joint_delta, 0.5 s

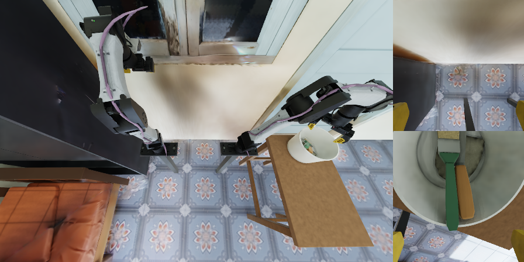R joints -81 110 101 -78 13 -29, 24 -604 216, -21 -9 -97, -77 -60 22, 94. L joints 13 77 98 -84 6 11, 274 278 370, 47 0 -88, 2 -100 1, 94. Camera -241 24 770, 45 -1 -89, -1 -100 1

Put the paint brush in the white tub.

done
